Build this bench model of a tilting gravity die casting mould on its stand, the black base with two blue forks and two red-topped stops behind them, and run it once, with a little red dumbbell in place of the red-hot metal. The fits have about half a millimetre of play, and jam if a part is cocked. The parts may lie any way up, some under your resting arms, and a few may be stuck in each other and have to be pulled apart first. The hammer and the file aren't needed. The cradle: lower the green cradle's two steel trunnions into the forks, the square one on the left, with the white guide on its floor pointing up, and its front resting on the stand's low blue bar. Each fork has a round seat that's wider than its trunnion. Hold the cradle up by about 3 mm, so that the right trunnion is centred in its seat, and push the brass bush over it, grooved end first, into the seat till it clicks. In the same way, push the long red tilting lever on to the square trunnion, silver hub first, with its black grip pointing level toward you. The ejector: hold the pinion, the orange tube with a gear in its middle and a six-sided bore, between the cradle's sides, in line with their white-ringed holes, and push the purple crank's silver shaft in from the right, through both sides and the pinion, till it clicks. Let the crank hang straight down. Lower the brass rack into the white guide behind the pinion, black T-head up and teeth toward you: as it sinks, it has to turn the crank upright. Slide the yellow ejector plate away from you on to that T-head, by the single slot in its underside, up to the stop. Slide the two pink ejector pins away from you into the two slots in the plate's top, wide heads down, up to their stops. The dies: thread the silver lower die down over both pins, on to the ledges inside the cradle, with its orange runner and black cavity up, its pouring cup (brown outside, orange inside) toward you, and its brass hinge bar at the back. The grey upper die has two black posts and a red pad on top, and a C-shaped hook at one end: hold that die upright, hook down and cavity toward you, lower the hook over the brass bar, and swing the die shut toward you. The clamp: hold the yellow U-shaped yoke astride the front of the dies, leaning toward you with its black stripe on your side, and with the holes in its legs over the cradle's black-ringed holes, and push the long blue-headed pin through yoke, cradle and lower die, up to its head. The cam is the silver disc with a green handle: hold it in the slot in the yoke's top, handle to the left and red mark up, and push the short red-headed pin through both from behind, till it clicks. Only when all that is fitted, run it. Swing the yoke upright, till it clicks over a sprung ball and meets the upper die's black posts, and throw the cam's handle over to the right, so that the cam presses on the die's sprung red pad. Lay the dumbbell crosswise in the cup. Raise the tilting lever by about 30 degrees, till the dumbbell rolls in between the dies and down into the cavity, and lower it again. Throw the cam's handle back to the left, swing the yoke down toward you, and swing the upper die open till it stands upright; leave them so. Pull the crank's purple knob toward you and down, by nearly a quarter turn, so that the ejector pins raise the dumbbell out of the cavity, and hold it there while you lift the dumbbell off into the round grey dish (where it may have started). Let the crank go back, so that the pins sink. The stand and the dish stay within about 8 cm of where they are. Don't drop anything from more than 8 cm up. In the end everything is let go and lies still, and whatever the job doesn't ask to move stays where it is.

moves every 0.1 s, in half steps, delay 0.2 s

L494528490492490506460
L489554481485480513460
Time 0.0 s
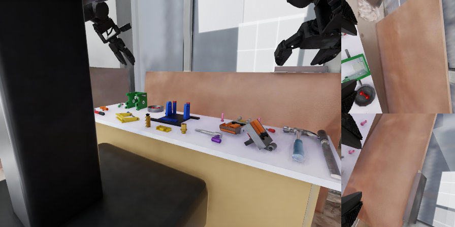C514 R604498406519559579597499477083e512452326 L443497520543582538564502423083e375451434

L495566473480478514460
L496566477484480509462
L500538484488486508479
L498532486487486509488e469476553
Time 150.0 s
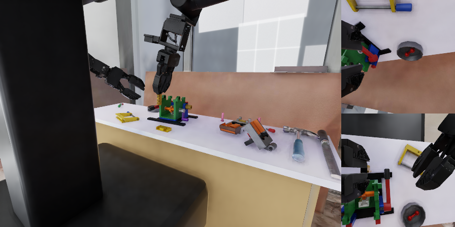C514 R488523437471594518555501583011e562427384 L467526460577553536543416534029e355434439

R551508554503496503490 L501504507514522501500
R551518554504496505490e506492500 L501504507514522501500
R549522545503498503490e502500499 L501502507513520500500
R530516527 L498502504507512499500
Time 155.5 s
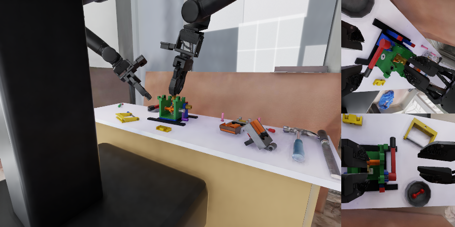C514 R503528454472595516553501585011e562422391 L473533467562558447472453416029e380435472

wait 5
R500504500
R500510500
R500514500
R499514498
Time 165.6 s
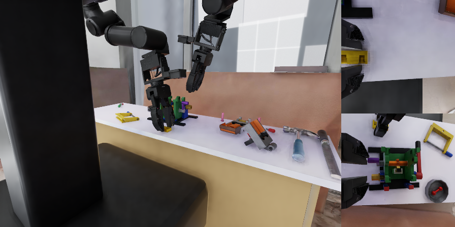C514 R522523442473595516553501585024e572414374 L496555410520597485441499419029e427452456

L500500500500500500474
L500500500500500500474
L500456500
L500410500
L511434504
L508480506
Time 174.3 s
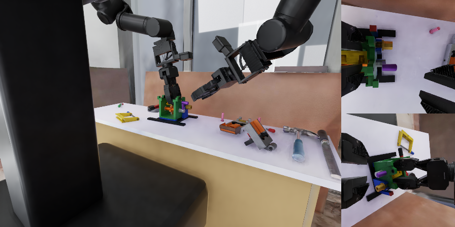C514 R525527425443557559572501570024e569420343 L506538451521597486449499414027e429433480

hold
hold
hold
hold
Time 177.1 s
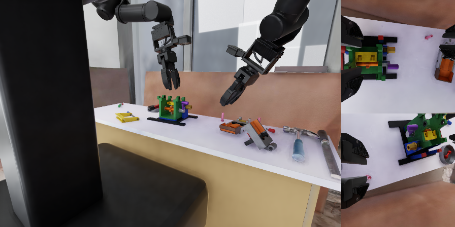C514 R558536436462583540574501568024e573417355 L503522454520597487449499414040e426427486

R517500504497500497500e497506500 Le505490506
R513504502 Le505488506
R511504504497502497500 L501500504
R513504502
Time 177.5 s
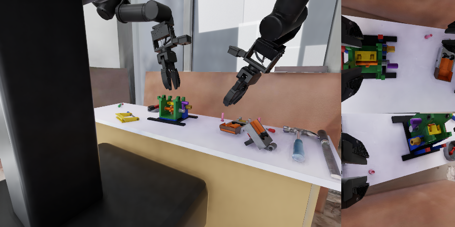C514 R562536438464585538574501568024e572417356 L503522454520597487449499414040e426426486

R511500504497500497500
R508498504
R504498505
hold
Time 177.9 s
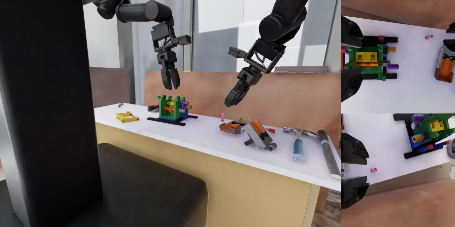C514 R563537438465586537574501567024e572418357 L503522454520597487449499414040e426425487

hold
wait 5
R498504501
R496510501
R494514502
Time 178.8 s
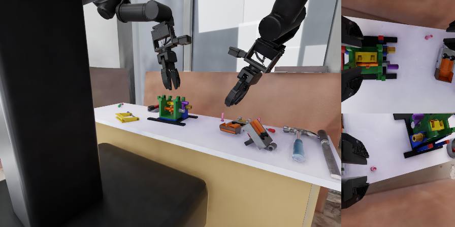C514 R564537438466586537574501567024e572418358 L503522454520597487449499414040e426425487

R493514501
R491514502
R490514501
R490514501
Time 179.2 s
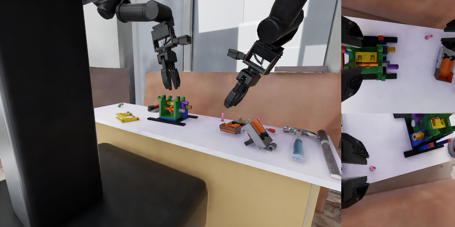C514 R563539439466586537574501567024e572419359 L503522454520597487449499414040e426425487

R493514501
R493514501501500502500
R493514501
R493514501
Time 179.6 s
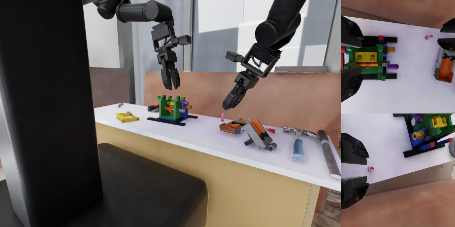C514 R562541440465586537574501567024e571421361 L503522454520597487449499414040e426425487

R493512504
R493512504
R493514504
R493514504
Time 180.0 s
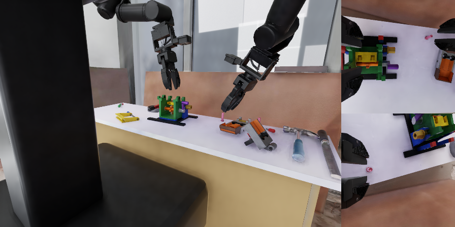C514 R561544441465586537574501567024e570423362 L503522454520597487449499414040e426425487

R493514504
R494512502
R493512504
R494514505
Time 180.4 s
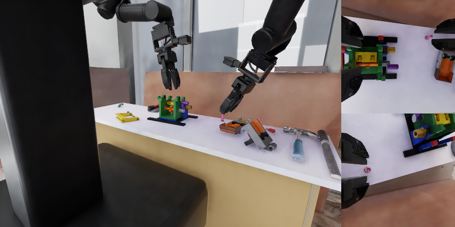C514 R560546442465586537574501567024e569425364 L503522454520597487449499414040e426425487

R494514505
R494512505
R495510504
R496506501
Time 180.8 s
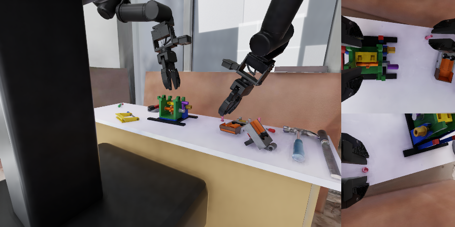C514 R559549443465586537574501567024e567426366 L503522454520597487449499414040e426425487

hold
hold
hold
hold
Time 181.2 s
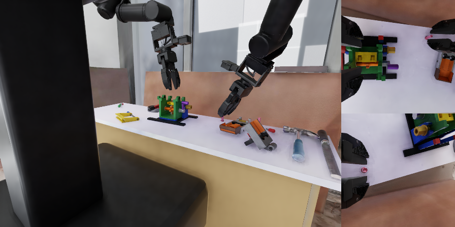C514 R558550443465586537574501567024e567427366 L503522454520597487449499414040e426425487

R498500501501500502476
R498500501501500502476
R500500500500500500484
R497500500500500500491
R497500500500500500491
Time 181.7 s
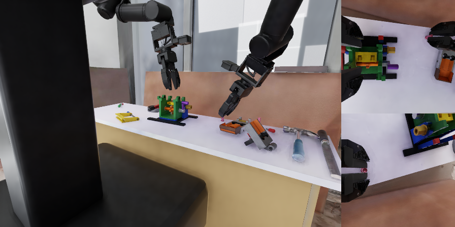C514 R558550443465586538574501567010e567427366 L503522454520597487449499414040e426425487

R499500498500500500491
R500456497
R500412497
R501430507
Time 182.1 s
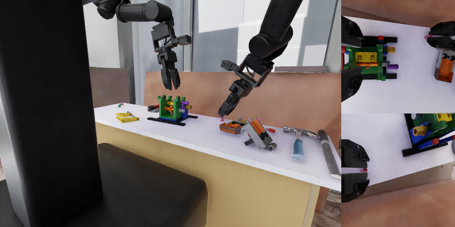C514 R558549443465586538574501567010e567426365 L503522454520597487449499414040e426425487

R492474512
R496498501
hold
hold
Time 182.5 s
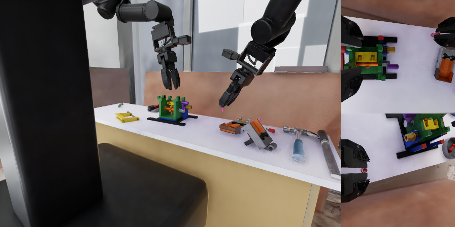C514 R558539443465586538574500567010e571420360 L503522454520597487449499414040e425425487

R484474500498498501491 L473500502504498492500
R469448503498496501491 L449500504509494482500
R459434511500494500491 L430504501507494481500
R472458508 L456500495502496487500
R468460506503496500491 L453502498504496489500
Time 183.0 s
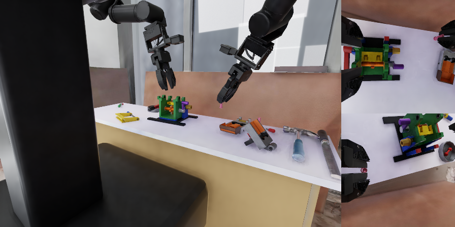C514 R554533443464586536573501568010e573416359 L498522455529595492451507413040e415426487

R463454503502496499491 L448500500507496481500
R450442509500492500491 L426506500509494482500
R465460509 L451504495505496490500
R464466510503494500491 L454502495504496489500
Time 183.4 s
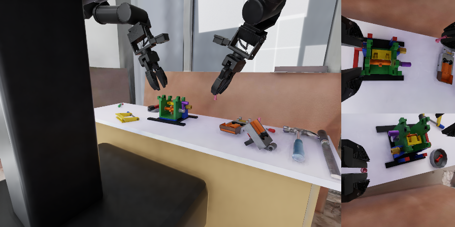C514 R547524444464586535571501571010e575412356 L488521456541591498456518412040e398426487

R453464503500494500491 L449498502507496481500
R437454509501492502491 L422508498507494484500
R462470508 L449506493502496490500e437488475
R460480508502494499491e497510505 L451504495504496489500e440484472
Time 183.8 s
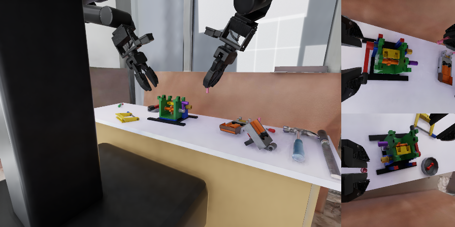C514 R538517445462586534567501574010e575410356 L479521457552585504461527412040e383422484

R444482508499492498491 L449496502507494481500
R418478512501490502491 L424506497507494484500
R451486507501494502491 L448508494504496492500
R454498505500494500491 L473508496
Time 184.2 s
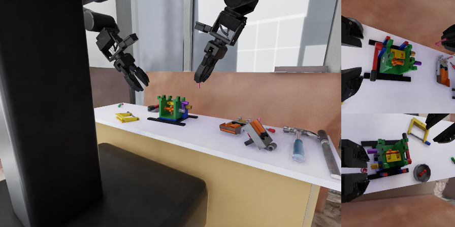C514 R528512446461586532564500577010e575411358 L469520457562578510468536412040e370418479

R444508508500492500491
R420508508500488503491
R453508500498494501491
R456518501500494500491
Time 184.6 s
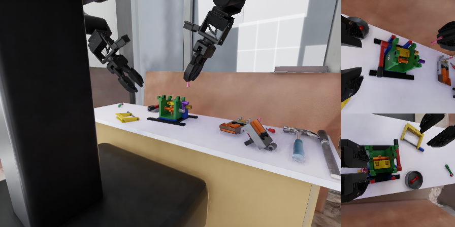C514 R517512448459586531560500580010e574414364 L464522456563577511470537412040e366416477

R450534503499494498491
R438538501498492501491
R463528500e480532514
R475528498499496498491e484528509
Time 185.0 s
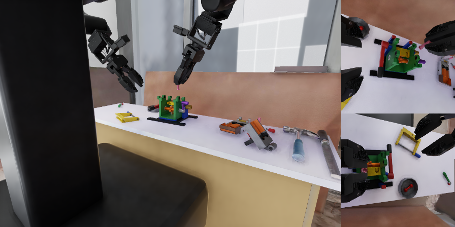C514 R506516450458586529556500583010e571418370 L464522456563577511470537412040e366416476

R474528501
R474526501
R483524499498498501491
R487520498
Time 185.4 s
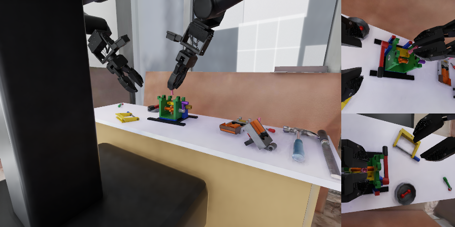C514 R500521450457586528554500584010e568424373 L464521456563577511470537412040e365416476

R489516499
R489512499
R490510501500498500491
R490510501
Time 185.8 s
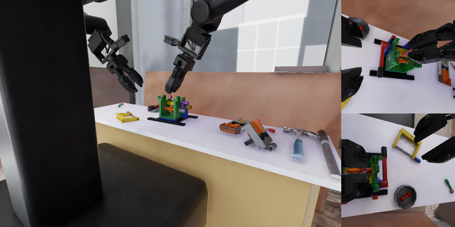C514 R498525450457586527553500585010e566426374 L464521456563577511470537412040e365416476

R489510499
R490510498
R493508498
R496504498
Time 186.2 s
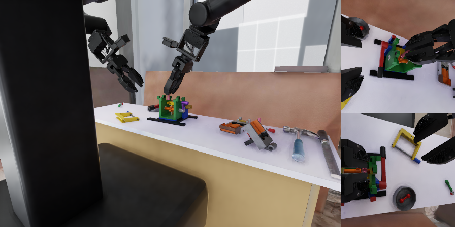C514 R496527451457586526553500585010e565427375 L464521456563577511470537412040e365416476

hold
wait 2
R497506500
R497512500501498502491
R500510500
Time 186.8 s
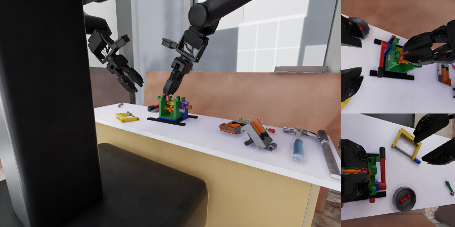C514 R496528451457586526552500585010e565428376 L464521456563577511470537412040e365416476

R500512497
R499512498498500501491
R499510498
R500510500
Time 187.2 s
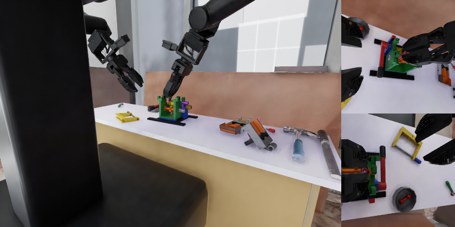C514 R496530451456586527552500586010e564428376 L464521456563577511470537412040e365416476

R499512498500500503491
R499510498
R502506499
R501500502
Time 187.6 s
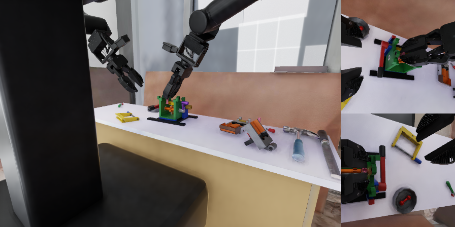C514 R496532451455585527552501585010e563429376 L464521456563577511470537412040e365416476

R501500502
R503500503
R501500504
hold
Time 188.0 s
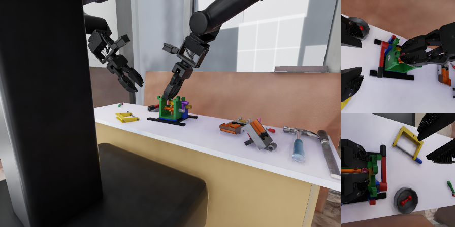C514 R496532451455585526552501585010e563430376 L464521456563577511470537412040e365416476

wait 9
R502498499
R502496499
R502498499
R504500499
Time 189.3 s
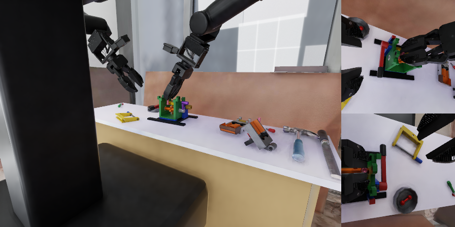C514 R496532452455585526552501585010e563430376 L464521456563577511470537412040e365416476

R507502502
R509502508
R509502508
R505500509
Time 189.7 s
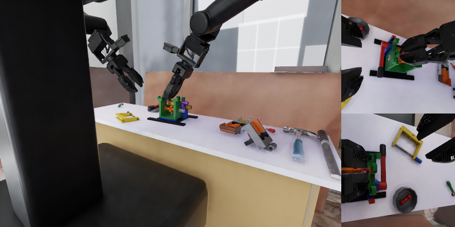C514 R496532452455585526552501586010e563429376 L464521456563577511470537412040e365416476

R506500510
R505500509
R506500508
R506500508
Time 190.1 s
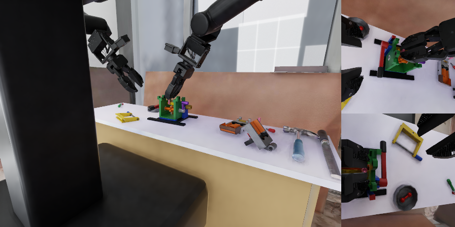C514 R498532454455585526552501585010e563429377 L464521456563577511470537412040e365416476

R508500512
R509500513
R506500508
hold
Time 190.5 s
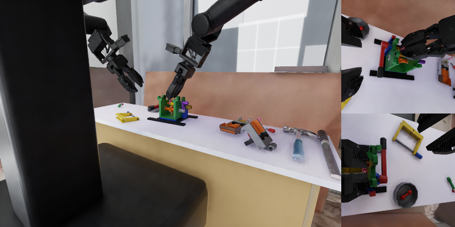C514 R499532456455585526552501585010e563429378 L464521456563577511470537412040e365416476

hold
hold
R500502500503500500515
R500502500501500502515
R500502497500500500512
